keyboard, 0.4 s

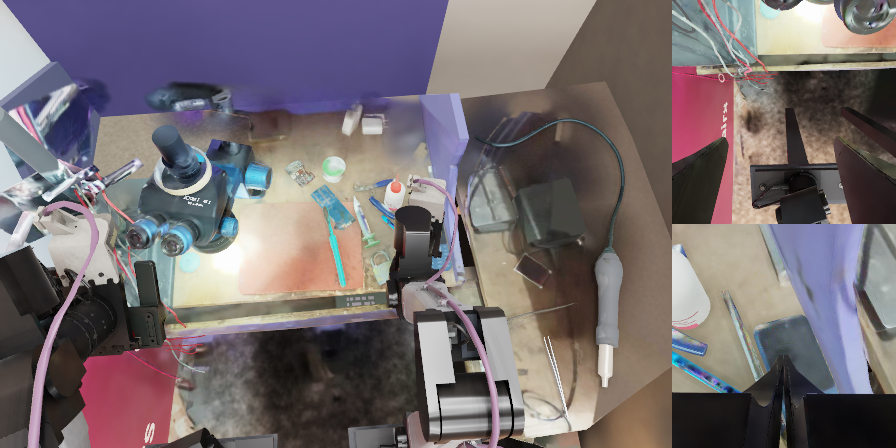R 169 840 371, 33 48 82, 94 -17 -28, 0. L -275 589 139, -4 79 61, 100 0 6, 79. Camera 884, -1 91 41, 100 1 0

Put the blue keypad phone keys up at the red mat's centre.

-
